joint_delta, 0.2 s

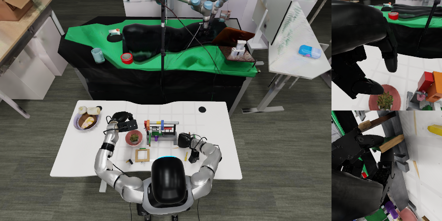R joints -62 -44 114 32 -49 5 -41, 354 -147 38, 54 -25 -81, 9 97 -24, 7, tips -8 80 125, 3 95 122, -44 50 62. L joints -55 61 -42 18 -3 11 -23, 384 182 239, -6 -38 -92, -92 37 -10, 31, tips -15 -67 126, -15 -108 125, -52 -47 58. Camera -146 11 1138, 57 -3 -82, -7 -100 -1

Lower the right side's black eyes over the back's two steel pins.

R499495504489501491509493i500500500 L500500500500500500500503t500500500i500500500
